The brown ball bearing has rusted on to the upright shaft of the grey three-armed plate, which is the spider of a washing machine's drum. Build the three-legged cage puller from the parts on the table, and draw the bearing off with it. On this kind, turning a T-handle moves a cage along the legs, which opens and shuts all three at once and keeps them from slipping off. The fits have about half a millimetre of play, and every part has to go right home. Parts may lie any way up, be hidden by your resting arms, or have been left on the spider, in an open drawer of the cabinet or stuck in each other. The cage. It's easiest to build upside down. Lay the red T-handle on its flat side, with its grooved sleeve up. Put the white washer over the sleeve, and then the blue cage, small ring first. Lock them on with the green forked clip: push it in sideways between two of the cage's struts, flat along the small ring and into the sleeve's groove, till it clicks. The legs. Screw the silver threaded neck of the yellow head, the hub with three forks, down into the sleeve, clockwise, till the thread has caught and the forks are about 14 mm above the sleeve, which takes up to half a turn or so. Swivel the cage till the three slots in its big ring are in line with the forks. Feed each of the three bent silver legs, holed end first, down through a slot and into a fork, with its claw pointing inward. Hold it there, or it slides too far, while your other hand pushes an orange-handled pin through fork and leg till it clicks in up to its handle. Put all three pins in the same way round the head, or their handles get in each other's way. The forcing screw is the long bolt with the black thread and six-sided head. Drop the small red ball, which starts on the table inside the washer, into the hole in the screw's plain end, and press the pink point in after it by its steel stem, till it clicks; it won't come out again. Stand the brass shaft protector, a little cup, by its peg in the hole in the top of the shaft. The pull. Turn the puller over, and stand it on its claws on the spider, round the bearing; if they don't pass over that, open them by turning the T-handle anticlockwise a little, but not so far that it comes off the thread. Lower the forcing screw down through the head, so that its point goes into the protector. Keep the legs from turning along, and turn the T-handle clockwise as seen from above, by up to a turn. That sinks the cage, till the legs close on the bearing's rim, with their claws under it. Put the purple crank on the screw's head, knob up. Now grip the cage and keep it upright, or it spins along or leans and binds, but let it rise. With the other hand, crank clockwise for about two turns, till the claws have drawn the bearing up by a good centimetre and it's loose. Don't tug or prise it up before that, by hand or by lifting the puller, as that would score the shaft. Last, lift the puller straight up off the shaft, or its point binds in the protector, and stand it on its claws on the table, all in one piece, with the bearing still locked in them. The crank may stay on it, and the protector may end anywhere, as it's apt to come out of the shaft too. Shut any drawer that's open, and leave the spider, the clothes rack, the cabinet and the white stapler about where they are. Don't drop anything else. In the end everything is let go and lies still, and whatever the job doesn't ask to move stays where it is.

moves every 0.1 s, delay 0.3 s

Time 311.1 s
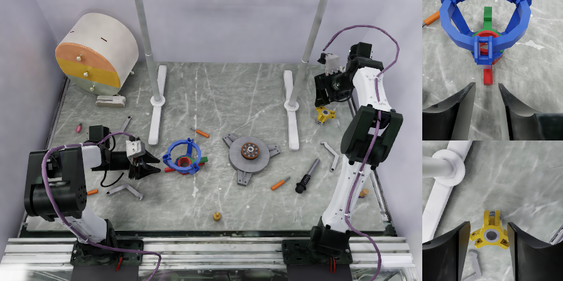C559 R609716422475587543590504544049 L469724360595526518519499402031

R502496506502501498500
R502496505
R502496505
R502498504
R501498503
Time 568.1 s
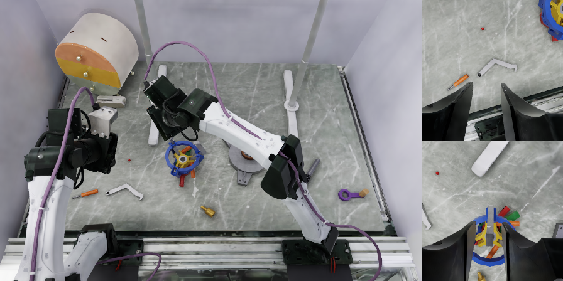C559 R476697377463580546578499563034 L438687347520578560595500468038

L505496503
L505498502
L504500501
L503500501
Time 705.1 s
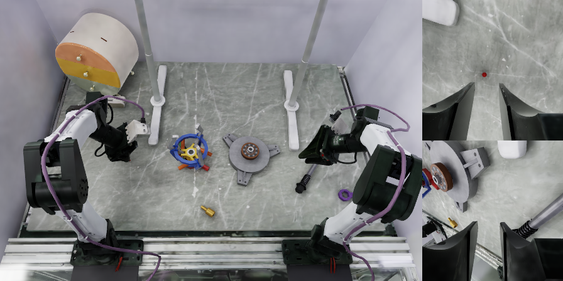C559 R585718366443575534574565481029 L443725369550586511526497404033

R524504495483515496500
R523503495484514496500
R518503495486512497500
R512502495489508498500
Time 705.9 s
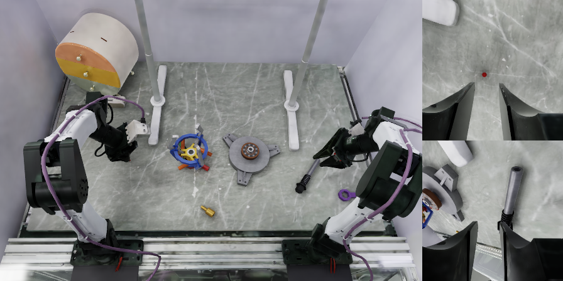C559 R597720365457585530569552450029 L443725369550586511526497404033

R501499499496500500500
R501504499497500500500
R500507498
R499510498
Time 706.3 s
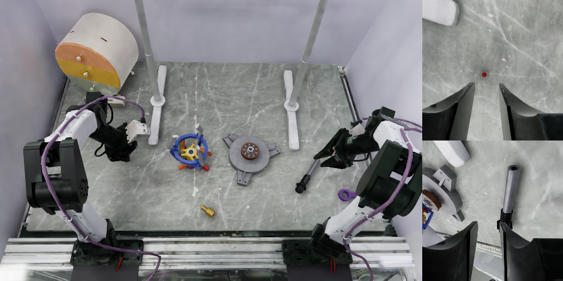C559 R597719364457586528568551448029 L443725369550586511526497404033

R499511499
R499513499
R498515498
R498514497
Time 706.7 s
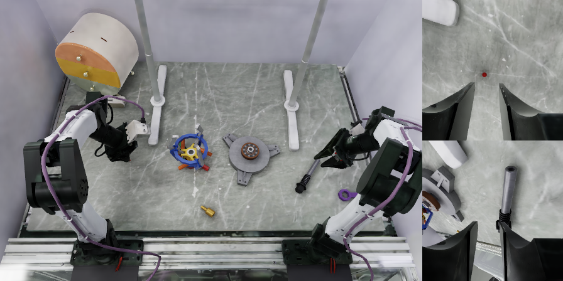C559 R598720364457587526568550447029 L443725369550586511526497404033

R498511498
R498508499
R499507499
R498507498
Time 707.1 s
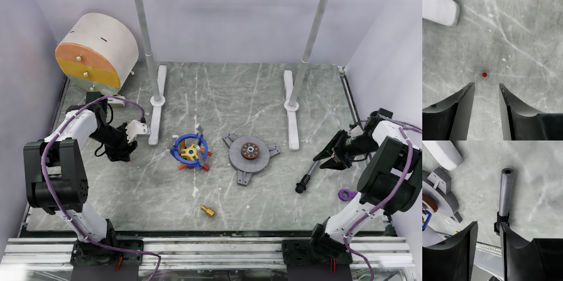C559 R598722364457587526568550446029 L443725370550586511526497403033

R498507498
R498505498
R499503499
hold
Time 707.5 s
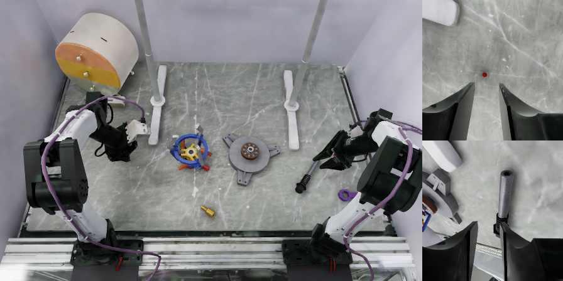C559 R598723364457587526568550446029 L443725370550586511526497403033

hold
hold
hold
L500509502
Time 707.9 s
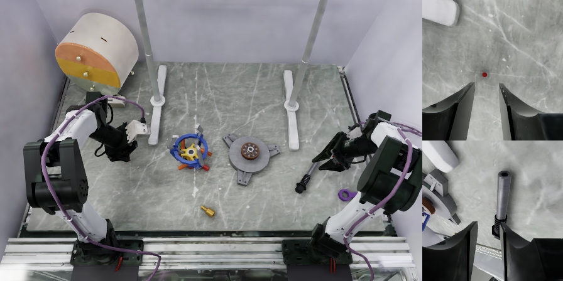C559 R597724364457587526568550446029 L443725370550586511526497403033

L500516503
L500520503
L500525499
L500527496496499500500
L500526496496499500500
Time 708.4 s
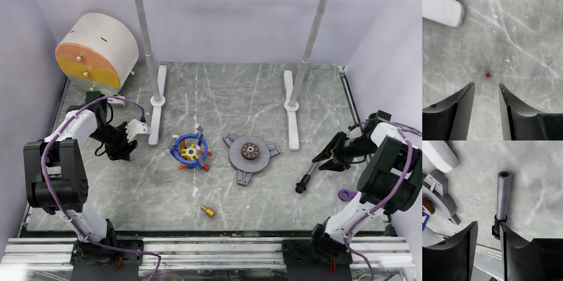C559 R597724364457587526568550446029 L442725371550586513526500403033

L500523495496499500500
L500521496496500500500
L500521495496500500500
L501522494495499500500
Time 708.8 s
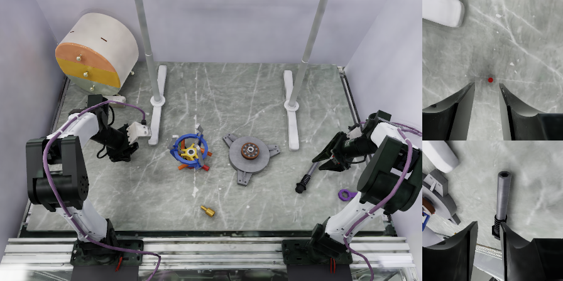C559 R597724364457587526568550446029 L442730372549586514526501403033

L501521492495499500500
L501518492495499500500
L500515492496500500500
L500513492496500500484
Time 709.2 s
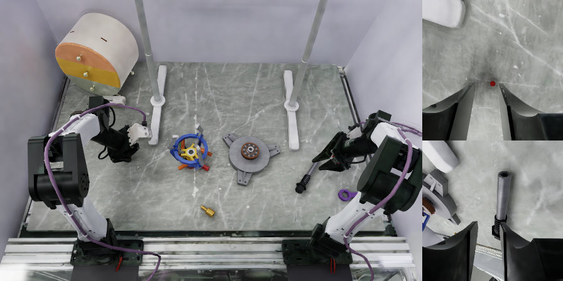C559 R597724364457587526568550446029 L442733373549586514526501403033

L501513492495500500484
L501513491495500500489
L501513492495499500500
L501511492495500500500
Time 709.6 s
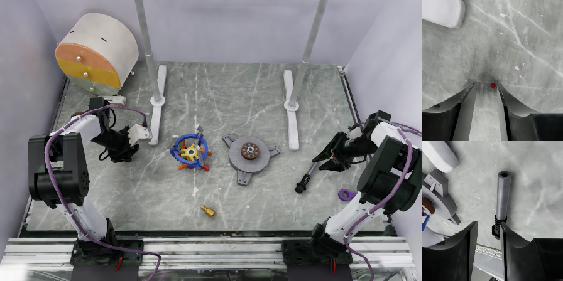C559 R597724364457587526568550446029 L442733373549586515526502404023

L501510492495500500500
L500510492496500500500
L500510492496500500500
L500510492496500500482
L500510492495500500482
L499510493496500501490
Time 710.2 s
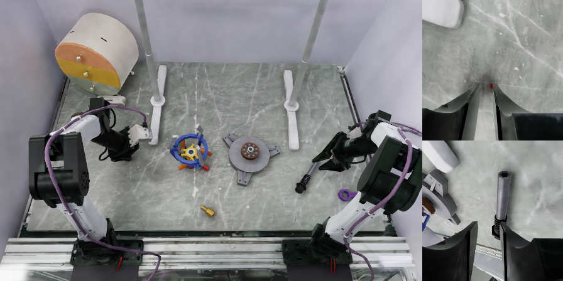C559 R597724364457587526568550446029 L442734373550586515526501404017

L498510494496499502500
L497510494496499502500
L497510494496499502500
L497510494496500503500
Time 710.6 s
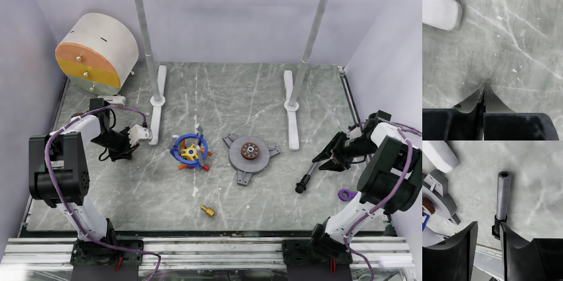C559 R597724364457587526568550446029 L443734372551585514526501403000

L497510493496500503500
L497510493496500503500
L497510493496499503500
L497510493496499503500
L497510493496500503500
L497510493496500503500
L497510492495500503500
L497510492495499503500
L497510491495499503500
L498509490495500502500
L498503494497500502500
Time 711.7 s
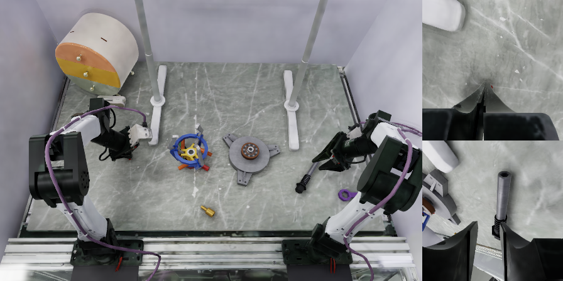C559 R597724364457587526568550446029 L443734373551584515526502403000

L498503494497499502500
L498503494497500502500
L498503494497499502500
L497503494497499502500
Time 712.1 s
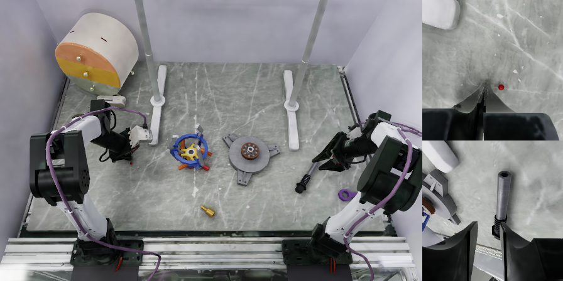C559 R597724364457587526568550446029 L443736372551585514526500403000

L498503494497499502500
L497503494497499502500
L498503494497500502500
L497503494497499502500
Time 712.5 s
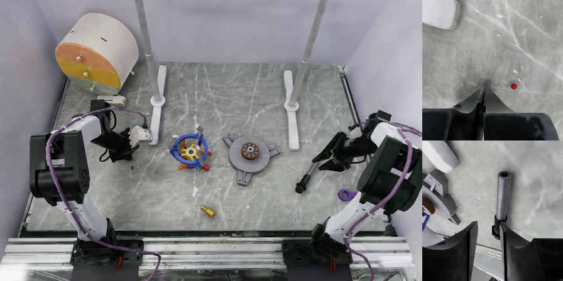C559 R597724364457587526568550446029 L443736372551585514526500403000

L498503494497499502500
L498503494497499502500
L498503494497500502500
L497503494497499502500
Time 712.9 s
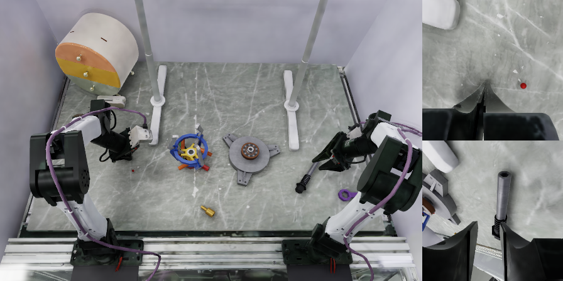C559 R597724364457587526568550446029 L443736372551585514526500403000

L497503494497499502500
L498503494497499502500
L498503494497500502500
L498503494497500502500
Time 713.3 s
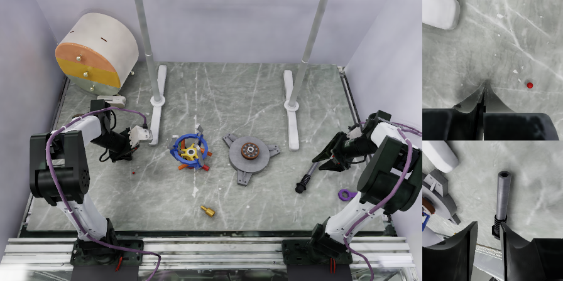C559 R597724364457587526568550446029 L443736372551585514526500403000

L497503494497499502500
L497503494497499502500
L498503494497499502500
L498503494497500502500
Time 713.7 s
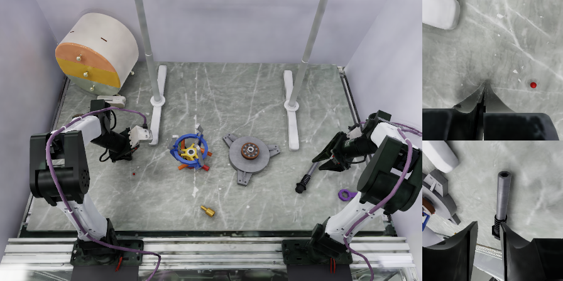C559 R597724364457587526568550446029 L443736372551585514526500403000

L498503494497500502500
L497503494497499502500
L498503494497499502500
L498503494497499502500
L498503494497499502500
L497503494497499502500
L497503494497499502500
L499495496498500501500
L501487498499500501500
L506483487498501503524
L509480478498502506524
L509480480499502505520
L510480479500502505500
L508483481500501505500
L508486479499500505500
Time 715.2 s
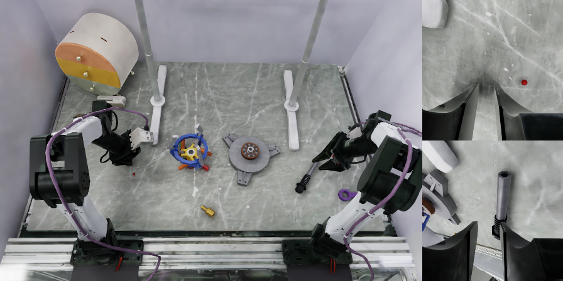C559 R597724364457587526568550446029 L444734368549587510525497403022

L508486481499500505500
L506486487500500504500
L504491491500499503500
L503496493
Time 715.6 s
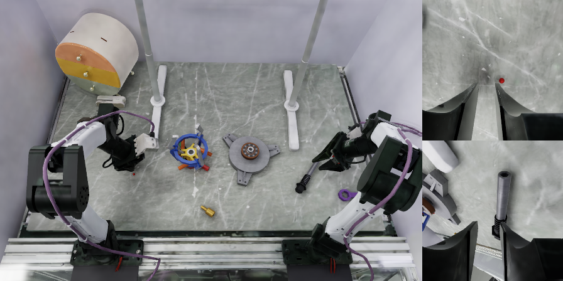C559 R597724364457587526568550446029 L447732362545589507522497402023

L502499494
L503499497502500501500
L503498501504500501500
L504495505505500501500
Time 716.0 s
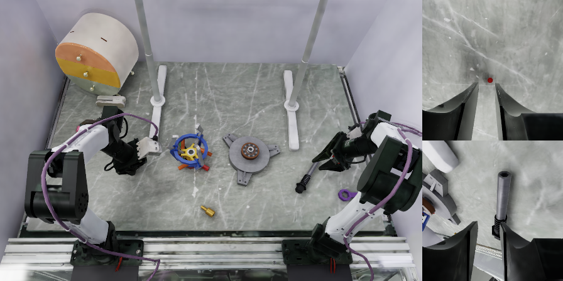C559 R597724364457587526568550446029 L448732358542591505522495403023

L503494506505500501500
L503491508506500500500
L502491508506499500500
L502491507505499500500
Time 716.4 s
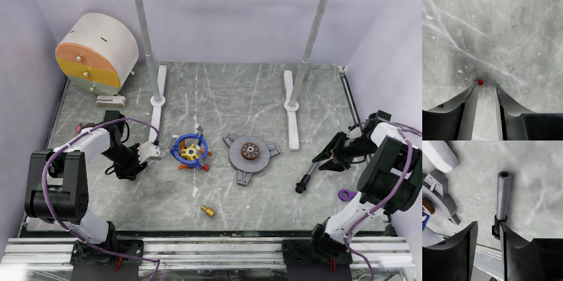C559 R597724364457587526568550446029 L448734355541591502522493403023

L502490508505499500500
L503491507505500500500
L502493506504500500500
L501496505
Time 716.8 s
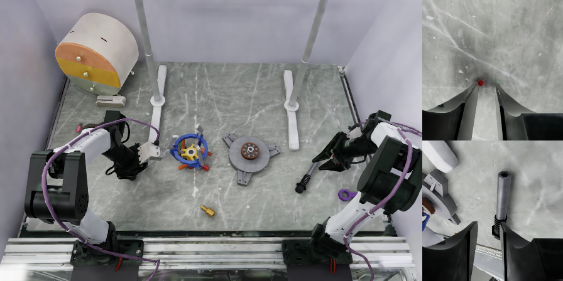C559 R597724364457587526568550446029 L448734356541591503522494403023

L500499503
L500500502
hold
hold
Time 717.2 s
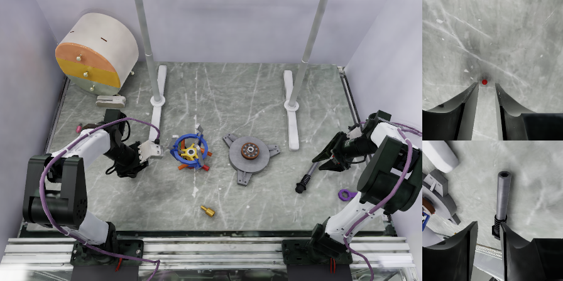C559 R597724364457587526568550446029 L449732357541591507522497403023

hold
L500502501500500500494
L500506502500500500494
L500506501
L500508500
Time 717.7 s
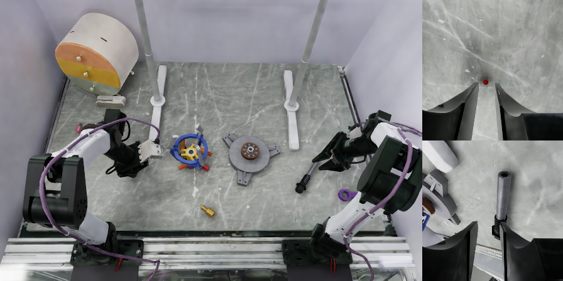C559 R597724364457587526568550446029 L448732357541591507522498403022

L499511498
L499513496
L499514495496500500500
L499513493496500500500
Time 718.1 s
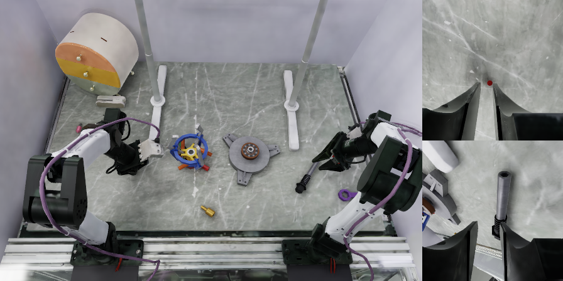C559 R597724364457587526568550446029 L449732359541591509522500403017

L499511493496500500500
L499509493497500500500
L499509492496500500500
L499509492496500500500
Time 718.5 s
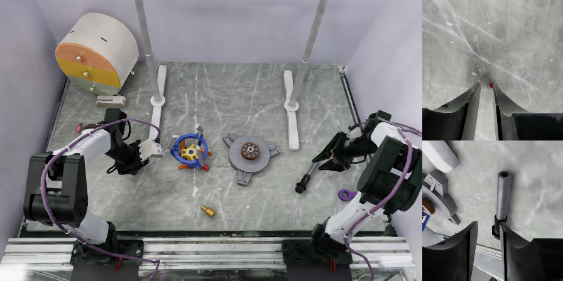C559 R597724364457587526568550446029 L449733360541591510522501403017

L499508493496500500500
L499506495
L499502498
L500500499
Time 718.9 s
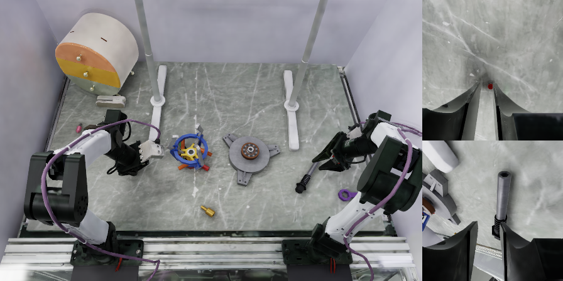C559 R597724364457587526568550446029 L449735359541591508522499403017

hold
hold
L500500500500501500494
L500500500500501500494
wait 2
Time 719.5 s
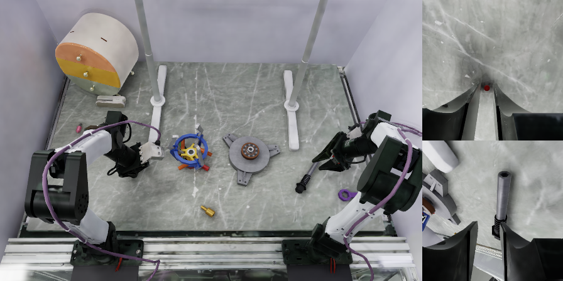C559 R597724364457587526568550446029 L449736358541591507522497403017

hold
hold
hold
hold
hold
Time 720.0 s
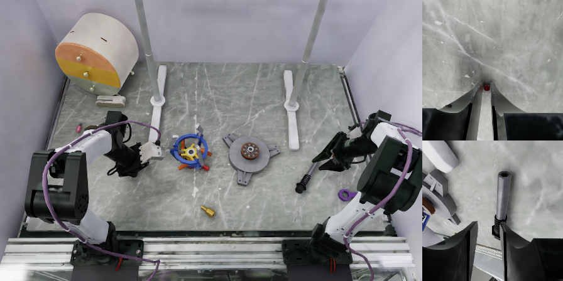C559 R597724364457587526568550446029 L449736358540591507522497402012

hold
hold
L500499500500499500494
L500499500500499500494
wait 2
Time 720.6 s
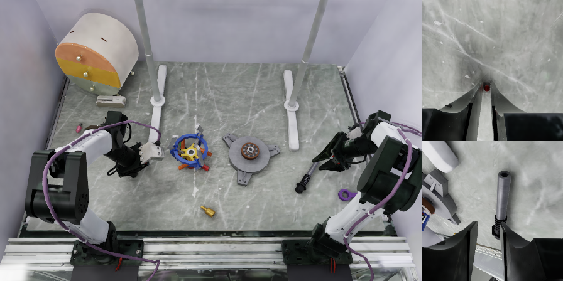C559 R597724364457587526568550446029 L449736358540591507521497402011

hold
hold
L500499500500500500493
L500499500500500500493
L500499500500500500494
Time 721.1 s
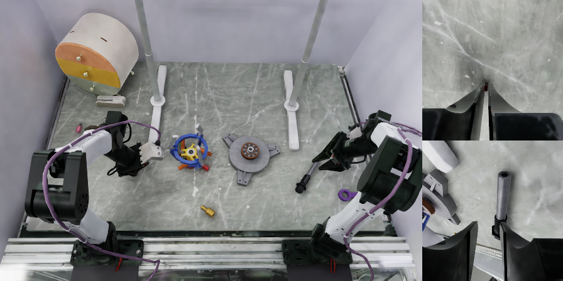C559 R597724364457587526568550446029 L449736358540591507521497402006

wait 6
L500494500
L500489500
L500480501
L500472503
L500470504
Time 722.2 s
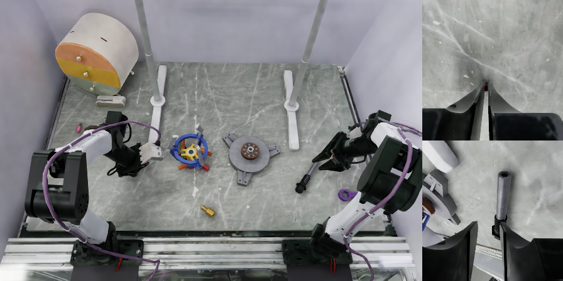C559 R597724364457587526568550446029 L448736357540591506521496402006

L500478501
L500483498
L500486497
L500484500
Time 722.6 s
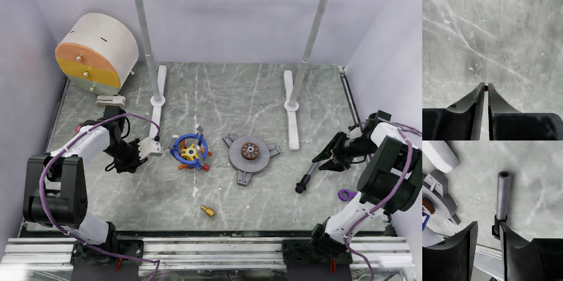C559 R597724364457587526568550446029 L448729358540591507521498402006

L500483502
L500484502
L500485502
L500486502
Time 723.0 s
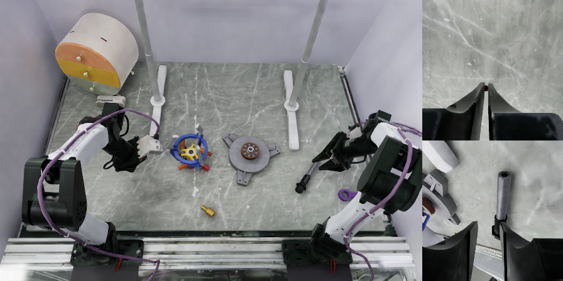C559 R597724364457587526568550446029 L448726357540591505521496402006

L500488502
L500490502
L500493502
L500494503
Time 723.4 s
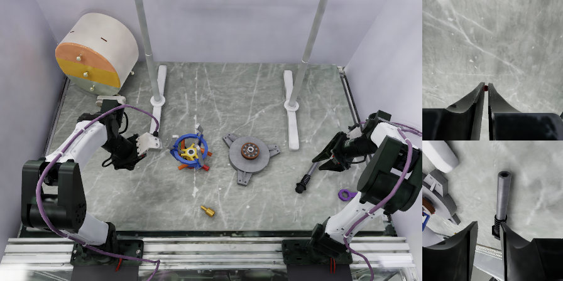C559 R597724364457587526568550446029 L448723357540591505521496402006

L500494503
L500494504
L500495504
L500497503
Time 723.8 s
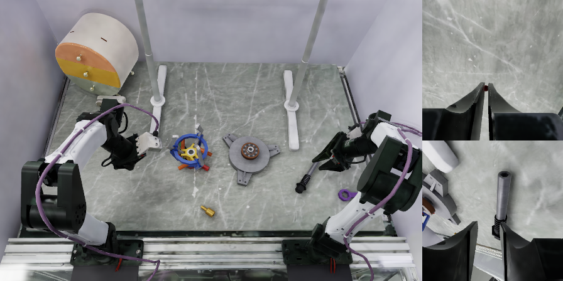C559 R597724364457587526568550446029 L448722357540591504521495402006

L500499501
hold
hold
R500508501
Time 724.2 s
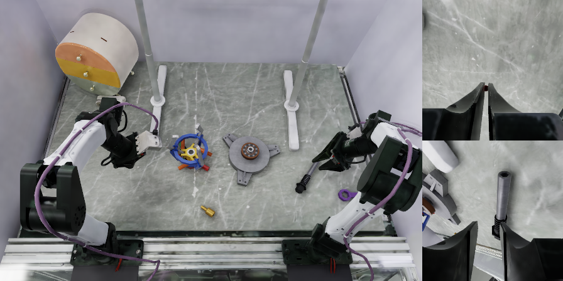C559 R597724364457587526568550446029 L448721358540591506521497402006

R501513501
R500516501
R501518501
R501518501
R501519501
R500518500
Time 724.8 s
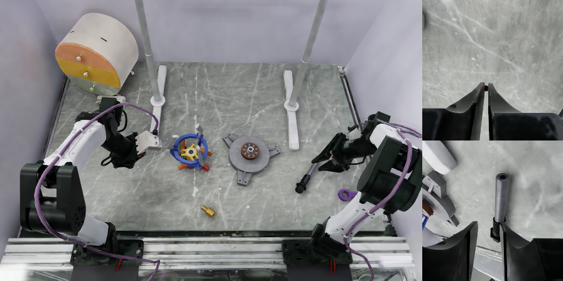C559 R597726364458587527568550447029 L448721358540591506522497402006

R500515500
R500514500
R500515500
R499514500
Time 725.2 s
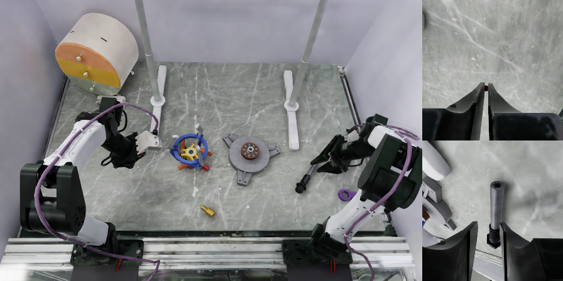C559 R598729364458587527568550447029 L448721358540591506522497402006

R499513499
R499509499
R500508499
R499508498
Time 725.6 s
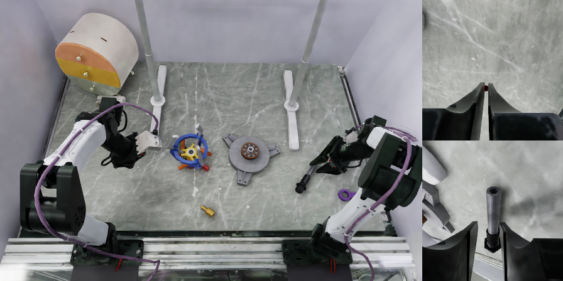C559 R598732364458587527568550447029 L448721358540591506522497402006

R499508498
R499507498
R499504498
hold
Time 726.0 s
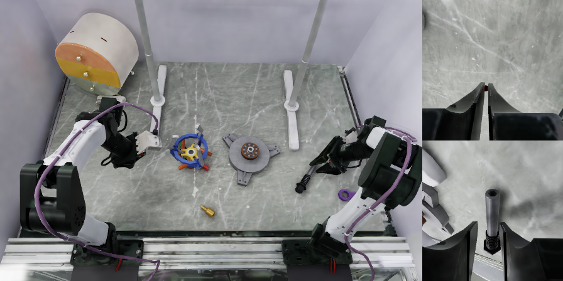C559 R598732365458587527568550447029 L448721358540591506522497402006

hold
R500499500500500500470
R500499500500500500470
R500499501500500500481
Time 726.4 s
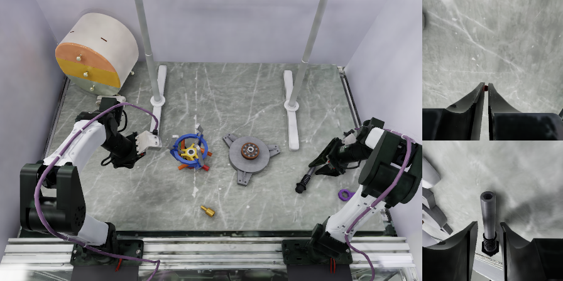C559 R598734364457587526568550446029 L448721358540591506522497402006

R500499500500500500485
R500499500500500500485
R501499500500500500485
hold
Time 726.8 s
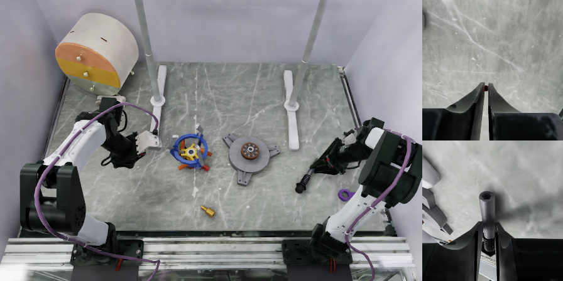C559 R598734364457587526568550446015 L448721358540591506522497402006

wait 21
R500499499500501500515
R501498498500500500515
R500498498496500494514
R500498498491499487500
